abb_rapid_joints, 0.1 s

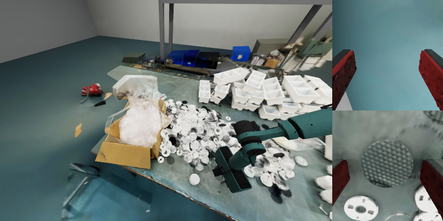R joints 25 66 142 99 -108 52 -14, 524 -257 19, 0 0 -100, 99 15 0, 53. L joints -94 1 54 -136 -54 121 -47, 504 724 289, 7 73 -68, 25 -67 -70, 46. Base. Camera 390 -1 600, 70 0 -72, 0 -100 0
T_ROB_R: MoveAbsJ [25.4,66.5,142.5,99.4,-108.1,52.0,-13.9], vmax, fine, tool0;
T_ROB_R: g_MoveTo 53.4;
T_ROB_L: MoveAbsJ [-93.8,1.0,54.0,-136.1,-54.4,121.5,-47.0], vmax, fine, tool0;
T_ROB_L: g_MoveTo 46.2;
Set_base [0.0,0.0,0.0];

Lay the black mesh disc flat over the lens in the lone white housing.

T_ROB_R: MoveAbsJ [25.2,66.7,142.5,99.0,-108.1,52.0,-13.9], vmax, fine, tool0;
T_ROB_R: g_MoveTo 53.2;
T_ROB_L: g_MoveTo 44.5;
